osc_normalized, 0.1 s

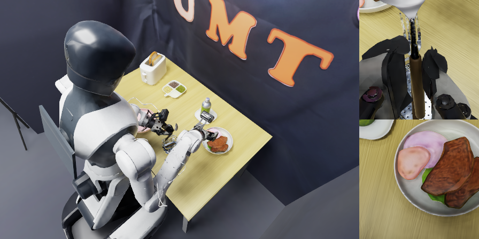R 455 -229 219, 81 16 -57, 18 -98 -2, 120. L 289 -95 208, 52 -73 -45, -80 -60 4, 9. Camera -118 -613 1256, 39 43 -81, 74 -67 0

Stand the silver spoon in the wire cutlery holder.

[0.000, 0.000, 0.000, 0.000, 0.000, 0.000, -1.00, 0.003, -0.028, 0.004, 0.000, -0.024, -0.019, 1.00]
